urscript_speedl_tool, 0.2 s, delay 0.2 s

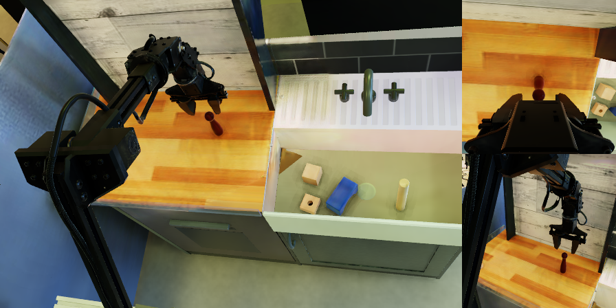R -222 640 415, 0 100 2, 100 0 -9, 40. Camera 828, -24 87 43, 97 26 0

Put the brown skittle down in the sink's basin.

speedl(in_tool([-0.003, 0.002, 0.026, 0.00, 0.02, 0.02]), a=5)
rq_move(86)
